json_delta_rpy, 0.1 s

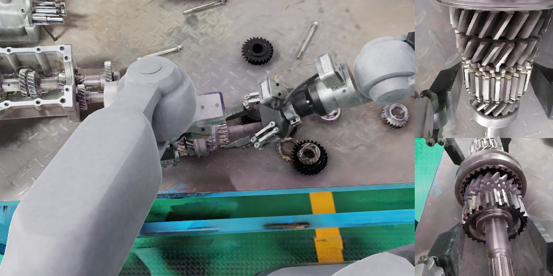R 327 333 44, -7 83 -55, 100 8 0, 57. L 319 449 30, 26 4 -97, -96 -11 -26, 56. Camera 10 389 710, 42 -2 -91, -5 -100 0

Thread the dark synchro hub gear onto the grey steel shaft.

{"right": {"position": {"x": -0.2, "y": 0.3, "z": -0.3}, "grip": 0.19}, "left": {"grip": 0.18}}
